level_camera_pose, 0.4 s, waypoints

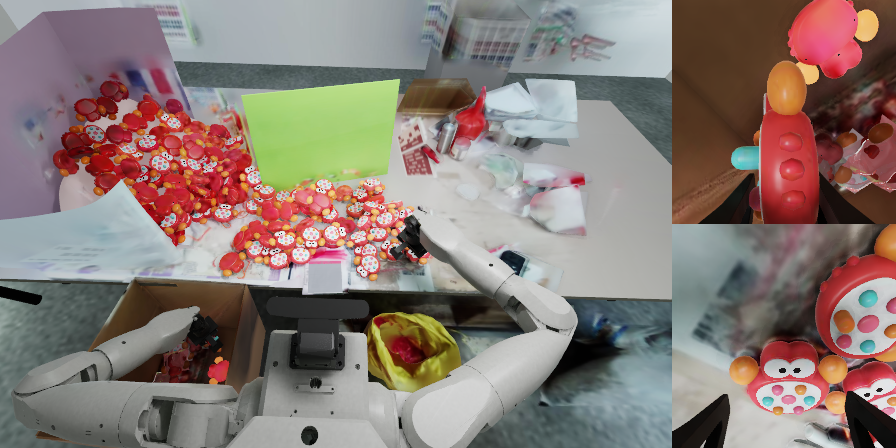R 320 1014 695, 16 98 13, -59 -1 81, 72. L -488 1322 455, 1 100 2, -66 2 -75, 34. Camera 1097, 2 78 63, 100 -2 0
R580753424516598513441499581072 L378831364501600502434502425034

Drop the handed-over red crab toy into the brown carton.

R580753424516598513441500581074 L378844363502600501434502425015
